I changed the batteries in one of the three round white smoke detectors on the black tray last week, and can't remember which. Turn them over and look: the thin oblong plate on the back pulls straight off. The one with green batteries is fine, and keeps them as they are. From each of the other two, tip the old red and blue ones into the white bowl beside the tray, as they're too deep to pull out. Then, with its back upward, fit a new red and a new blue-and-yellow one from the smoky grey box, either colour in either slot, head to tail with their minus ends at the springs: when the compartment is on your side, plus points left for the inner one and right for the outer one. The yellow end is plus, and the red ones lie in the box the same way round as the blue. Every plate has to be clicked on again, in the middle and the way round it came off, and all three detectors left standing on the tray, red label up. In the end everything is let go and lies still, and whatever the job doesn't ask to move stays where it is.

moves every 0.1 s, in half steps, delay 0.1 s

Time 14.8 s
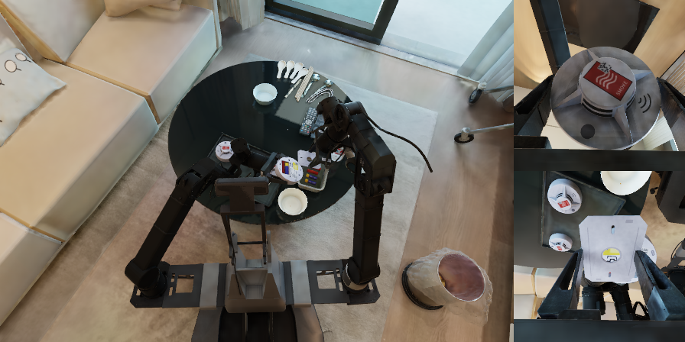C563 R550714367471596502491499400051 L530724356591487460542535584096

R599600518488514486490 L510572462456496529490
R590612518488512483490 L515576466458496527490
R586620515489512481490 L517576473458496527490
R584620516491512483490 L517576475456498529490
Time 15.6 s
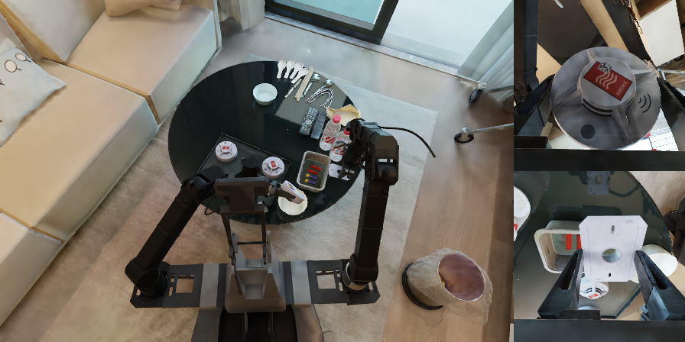C563 R584756376491600498475496403051 L535747347594501467516585551096

R529628521500512487490 L502514494491500508490
R513620518502510488490 L500510497
R501594511501506493490 L501506498
R495572503498502496490
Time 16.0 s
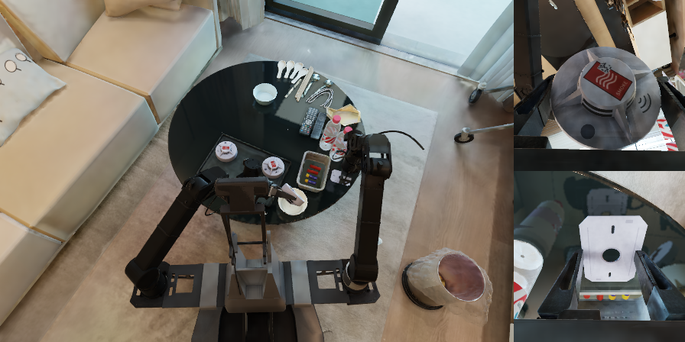C563 R588778380499600500468500405051 L535748346594503467514587547096

R496546499
R497528500
R498516499
R500508500
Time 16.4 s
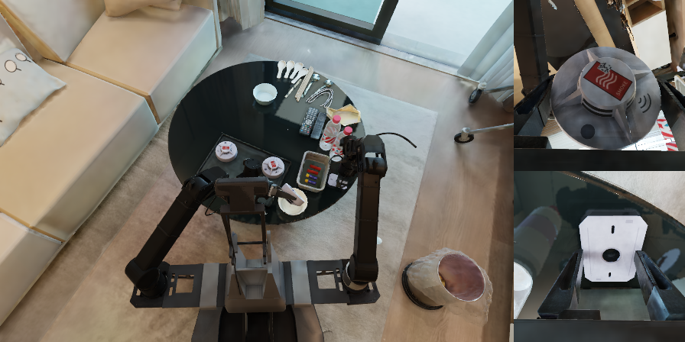C563 R588783381499600500468500405051 L535748346594503467513587547096

R498506499
R498506499
R498506499
R498504499
R498504499
hold
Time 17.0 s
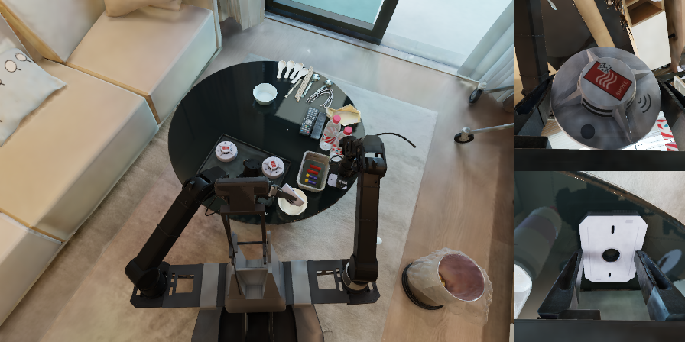C563 R588784381500600500468500405051 L536749346594503467513587547096

hold
hold
hold
R500500500500500500515 L500506500500498500490
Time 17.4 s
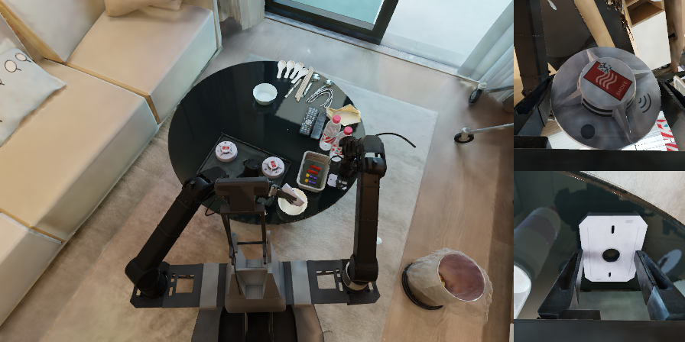C563 R588784381500600500468500405051 L536749346594503467513587547096

R500500500500500500515 L501512498500496503490
R500494500500500500512 L502524494493494512490
R500490500 L505532491484494520490
R498474499503490500500 L503528487469498526490
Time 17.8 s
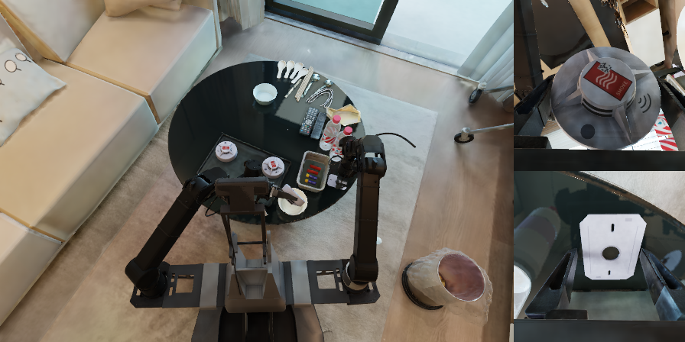C563 R588784380500600500468500405064 L537753346595509471505590544096

R497458498503482500500 L502518488458500527490
R492444494506456499500 L501504493453500527490
R488440490507436498500 L502494497452498525490
R483444486508424496500 L502492497451498522490
